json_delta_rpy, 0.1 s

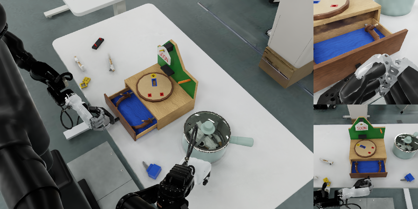R 351 -382 166, -24 39 -89, 91 42 -6, 89, tips -69 105 187, -55 207 188, -65 125 143, -84 131 130, -103 137 119. L 301 0 46, 78 -40 -49, -46 -89 -1, 16, tips 38 116 194, 42 167 209, 45 124 154, 66 127 145, 87 134 139. Camera 105 -620 998, 32 50 -81, 84 -55 0

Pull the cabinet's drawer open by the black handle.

{"left": {"position": {"x": -1.0, "y": -0.2, "z": 0.0}, "grip": 0.00}}
